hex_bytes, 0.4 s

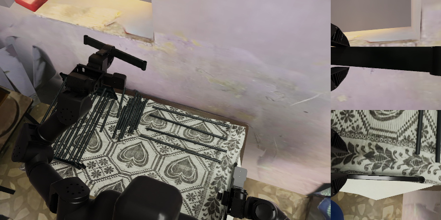R 259 1189 160, 1 98 21, 97 4 -24, 35. L -217 849 669, 24 42 88, -19 90 -38, 35. Camera 1303, 0 90 44, 100 0 0

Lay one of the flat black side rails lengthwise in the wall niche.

6E59189EC79381885B9EB5A84FBAFD70368177DFFF
